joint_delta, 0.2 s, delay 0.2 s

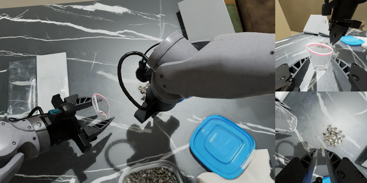R joints -2 -68 -36 -83 121 40 -22, 438 -45 36, 13 11 -98, 64 -77 0, 18. L joints 64 -44 -30 -77 -40 -9 -30, 442 72 40, 42 -81 -40, -89 -46 0, 51. Camera 82 36 859, 44 -5 -90, -12 -99 0

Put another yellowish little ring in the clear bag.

R506487472515523491505499 L500500500500500500500494
